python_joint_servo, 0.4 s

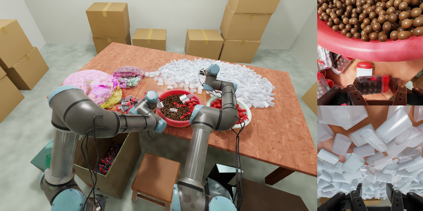R joints 74 -15 25 -147 -84 -6, 1064 -436 107, 73 -9 -68, 12 99 0, 54. L joints 49 -59 102 -139 -77 205, 607 40 25, 23 11 -97, -88 -41 -25, 66. Camera -129 -55 952, 69 3 -73, 4 -100 0
right.servo_j([1.296, -0.261, 0.435, -2.563, -1.460, -0.097])
right.gripper.move(0.054)
left.servo_j([0.861, -1.037, 1.781, -2.423, -1.338, 3.582])
left.gripper.move(0.066)

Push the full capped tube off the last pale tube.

right.gripper.move(0.055)
left.servo_j([0.817, -1.083, 1.822, -2.451, -1.309, 3.428])
left.gripper.move(0.026)
